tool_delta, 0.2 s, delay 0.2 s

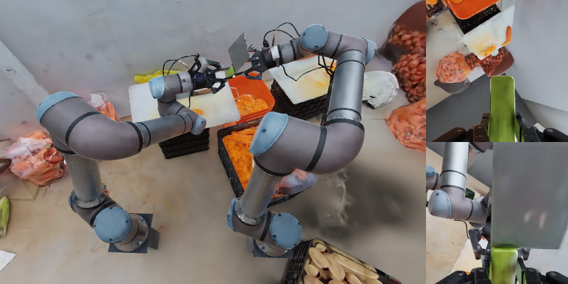R 97 655 686, -93 37 -6, -27 -55 79, 34. L 68 690 699, 90 15 40, -26 -55 79, 34. Camera 1441, 1 88 48, 100 -1 0

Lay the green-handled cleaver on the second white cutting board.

R500499500500500500466 L500500500500500500545
